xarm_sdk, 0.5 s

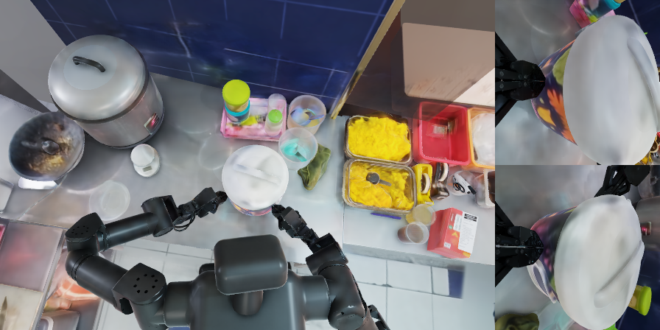R 310 -130 135, 60 43 -67, 65 -75 10, 0. L 375 80 109, 41 -60 -69, -85 -52 -6, 0. Camera 67 3 1452, 31 -2 -95, -3 -100 1
right.set_servo_cartesian([309.9, -130.1, 134.7, 171.8, -47.0, 46.7])
right.set_gripper_position(0)
left.set_servo_cartesian([375.0, 80.0, 109.0, -175.3, -46.4, -62.3])
left.set_gripper_position(0)

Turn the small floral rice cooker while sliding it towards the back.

right.set_servo_cartesian([303.7, -136.8, 136.2, 171.5, -47.1, 47.0])
left.set_servo_cartesian([375.5, 83.1, 116.3, -174.6, -47.6, -62.7])
